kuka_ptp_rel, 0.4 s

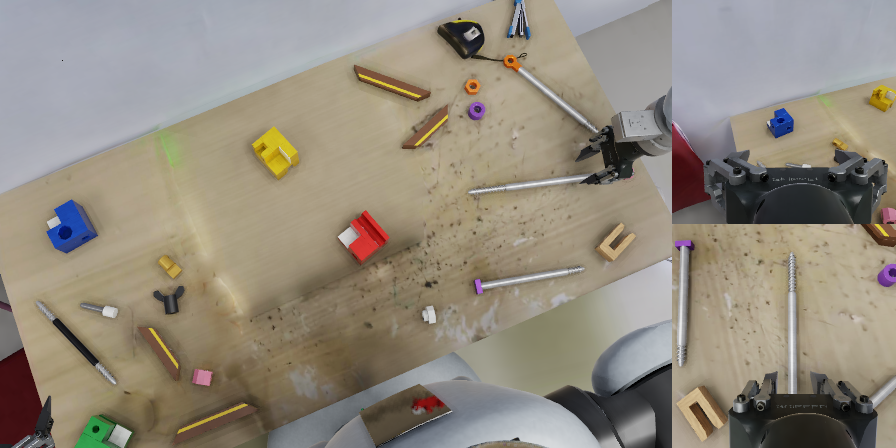R joints -89 22 31 85 -5 -4 -65, 289 -512 65, 8 23 -97, 95 -30 1, 39. L joints 110 -68 -91 -114 -13 29 68, 304 462 268, 76 -30 -58, -37 -93 0, 102. Camera 145 41 1239, 20 -9 -98, -42 -91 0

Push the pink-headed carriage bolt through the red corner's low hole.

R: PTP_REL {A1 3.18, A2 1.91, A3 -3.51, A4 -1.29, A5 -1.78, A6 -0.06, A7 0.77}
